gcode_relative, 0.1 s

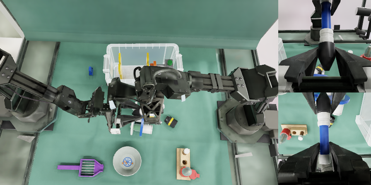R -51 -59 280, 1 -15 -99, 100 3 0, 16. L -52 -9 222, 1 -100 2, -100 -1 0, 25. Camera -281 -12 924, 40 1 -92, 5 -100 1

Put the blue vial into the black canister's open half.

T1 G91 G1 X-0.2 Y1.7 Z-1.3 A0.0 B0.0 C0.0 S0.0
T2 G91 G1 X0.0 Y0.0 Z0.0 A0.0 B0.0 C0.0 S0.0
